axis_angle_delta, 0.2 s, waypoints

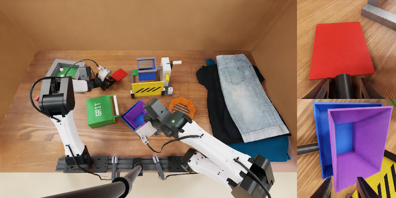R 184 -56 134, 35 35 -87, 60 63 49, 27. L 503 185 13, 57 -62 -55, -73 -68 1, 35. Camera -48 -50 805, 46 0 -89, 0 -100 0

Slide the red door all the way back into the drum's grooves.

right position: 0.2 0.0 0.3; rotation: 0.09 -0.70 -0.70 0.9; gripper: 2.8
left position: 0.4 0.7 -0.3; rotation: 0.29 0.09 0.95 1.7; gripper: 3.4
